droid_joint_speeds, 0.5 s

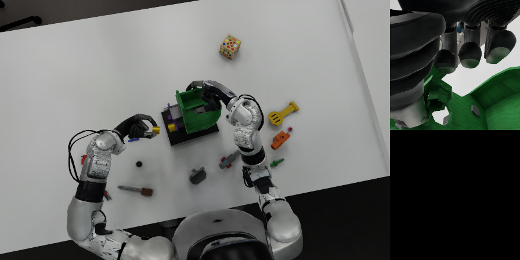R joints -44 -8 5 -7 -44 43 63, 373 2 216, -7 84 -54, -99 -10 -2, 49, tips -11 -71 135, -12 -133 134, 2 -77 89, 16 -82 84, 33 -86 75. L joints -46 67 -40 4 -47 37 -38, 325 122 159, -29 -89 -34, 86 -8 -51, 21, tips -4 79 133, -6 113 132, 3 80 84, 18 83 80, 32 84 73. Camera 136 38 864, 24 -4 -97, -17 -99 0

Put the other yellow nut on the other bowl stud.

[0.00, 0.00, 0.00, 0.00, 0.00, 0.00, 0.00, 0.60, 0.000, 0.000, 0.000, 0.000, 0.000, 0.000, 0.000, 0.000, 0.000, 0.000, 0.000, 0.000, 0.000, 0.000, 0.000, -0.27, -0.43, -0.10, 0.75, -0.02, 0.30, -0.04, 0.93, 0.000, 0.000, 0.000, 0.000, 0.000, 0.000, 0.000, 0.000, 0.000, 0.000, 0.000, 0.000, 0.000, 0.000, 0.000]
